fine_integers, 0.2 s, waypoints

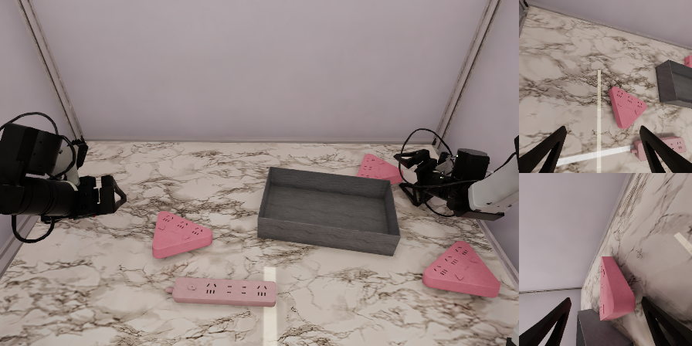R 544 -389 56, 83 47 -30, -14 -36 -92, 94. L 304 301 165, 66 -22 -72, -3 -96 26, 94. Camera -168 -8 632, 77 0 -64, 1 -100 1
54350,-38920,5628,-18172,7827,-8772,9420,30402,30082,16487,26910,943,10217,9420

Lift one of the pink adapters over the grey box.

55045,-38440,5556,-18371,8127,-8616,9420,30408,30082,16495,26908,943,10221,9420
